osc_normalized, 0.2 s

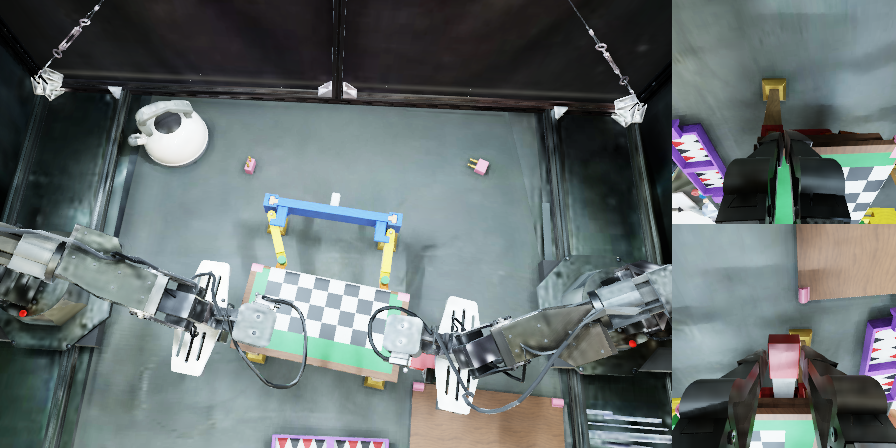R -101 -162 114, -1 26 -96, -99 15 5, 25. L -69 142 132, -3 -26 -97, 99 -15 1, 0. Camera -184 -12 924, 35 0 -94, 4 -100 1

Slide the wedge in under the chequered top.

[0.007, 0.009, -0.001, 0.000, 0.000, 0.000, 0.33, 0.000, 0.000, 0.000, 0.000, 0.000, 0.000, 1.00]
